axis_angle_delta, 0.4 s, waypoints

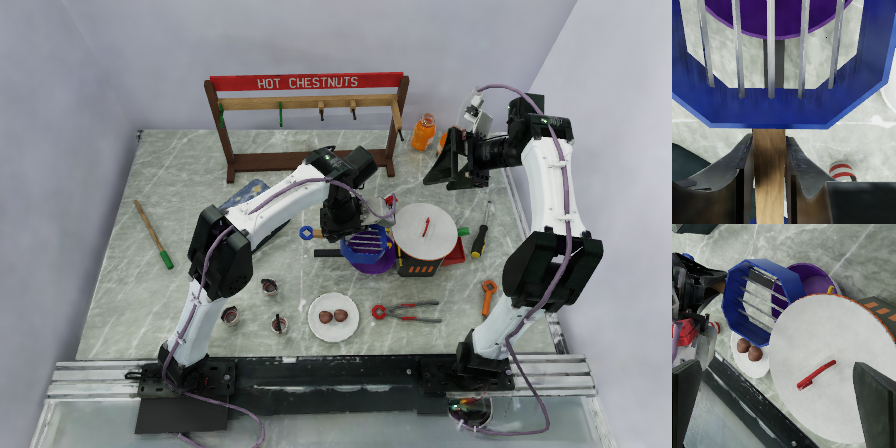R 352 -242 264, 33 68 -65, 30 -73 -61, 87. L 295 -16 129, 0 -24 -97, -100 -1 1, 16. Camera -175 17 953, 52 -4 -85, -2 -100 3

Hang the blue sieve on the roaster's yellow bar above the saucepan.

right position: 0.0 0.0 0.0; gripper: 8.8
left position: 0.1 -1.5 -0.1; rotation: -0.85 -0.52 0.06 0.6; gripper: 0.0
